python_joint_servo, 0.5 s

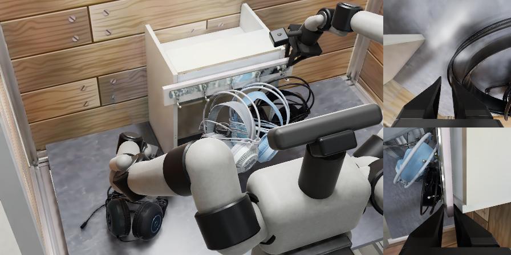R joints 38 136 61 -100 53 12 -62, 541 -269 374, 25 26 -93, 97 -5 24, 19. L joints -40 18 -48 -46 -52 -19 -46, 550 174 48, 20 -8 -98, -77 61 -21, 21. Camera -433 366 1235, 67 -23 -71, -33 -94 0
right.servo_j([0.656, 2.375, 1.070, -1.748, 0.933, 0.213, -1.082])
right.gripper.move(0.019)
left.servo_j([-0.706, 0.317, -0.840, -0.796, -0.914, -0.325, -0.800])
left.gripper.move(0.021)

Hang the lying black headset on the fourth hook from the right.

right.gripper.move(0.009)
left.servo_j([-0.673, 0.228, -0.710, -0.681, -1.060, -0.389, -0.774])
left.gripper.move(0.022)
